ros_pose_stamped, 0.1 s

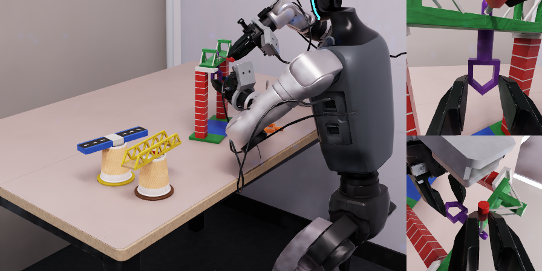R 300 -17 214, 47 60 -65, 17 66 73, 10. L 341 -19 143, 95 -25 20, -26 -97 3, 31. Camera -489 1169 564, 55 -75 -37, -80 -60 1
right_pose: {position: {x: 0.2997, y: -0.0170, z: 0.2142}, orientation: {x: 0.174, y: 0.891, z: 0.372, w: 0.193}}
right_gripper: {position: 0.0100}
left_pose: {position: {x: 0.3409, y: -0.0191, z: 0.1429}, orientation: {x: 0.628, y: -0.070, z: 0.767, w: 0.112}}
left_gripper: {position: 0.0313}

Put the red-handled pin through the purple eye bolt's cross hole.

right_pose: {position: {x: 0.3038, y: -0.0182, z: 0.2149}, orientation: {x: 0.172, y: 0.891, z: 0.372, w: 0.193}}
right_gripper: {position: 0.0000}
left_pose: {position: {x: 0.3408, y: -0.0191, z: 0.1428}, orientation: {x: 0.628, y: -0.070, z: 0.767, w: 0.112}}
left_gripper: {position: 0.0196}
